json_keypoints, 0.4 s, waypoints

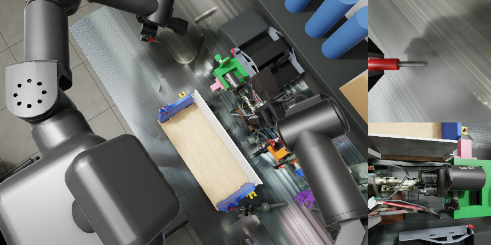R 454 6 220, -2 32 -95, 100 1 -2, 76. L 318 506 71, -26 22 -94, -65 -76 0, 16. Camera 157 -29 1026, 10 16 -98, 84 -55 0
{"right": {"points": [456.6, -32.0, 334.3, 406.2, 5.5, 221.3, 502.5, 6.2, 219.6]}, "left": {"points": [349.8, 479.7, 184.2, 306.6, 492.5, 71.5, 330.0, 519.7, 71.3]}}

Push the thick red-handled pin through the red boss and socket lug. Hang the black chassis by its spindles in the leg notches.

{"right": {"points": [339.8, -35.8, 346.6, 311.8, 3.1, 233.2, 367.1, 4.3, 233.4]}, "left": {"points": [337.2, 388.0, 200.8, 288.1, 416.9, 94.8, 306.1, 424.5, 90.4]}}
